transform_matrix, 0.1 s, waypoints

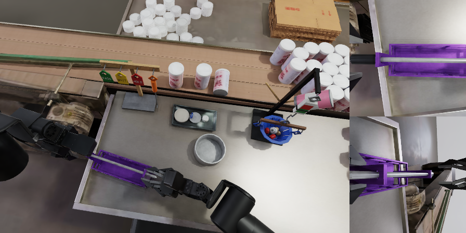R 243 147 80, 17 92 -36, 98 -18 0, 24. L 286 385 162, 2 -1 -100, -98 17 -2, 43. Camera 156 37 785, 42 6 -90, 14 -99 0
right matrix: 0.063 0.984 0.169 0.243 0.358 -0.180 0.916 0.147 0.932 0.003 -0.363 0.080; gripper: 0.024
left matrix: -0.173 -0.985 0.024 0.286 -0.985 0.173 -0.009 0.385 0.005 -0.025 -1.000 0.162; gripper: 0.043

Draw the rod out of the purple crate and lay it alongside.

right matrix: 0.052 0.984 0.171 0.244 0.355 -0.178 0.918 0.148 0.933 0.013 -0.359 0.081; gripper: 0.000
left matrix: -0.178 -0.984 0.006 0.283 -0.984 0.178 -0.018 0.383 0.017 -0.009 -1.000 0.129; gripper: 0.042
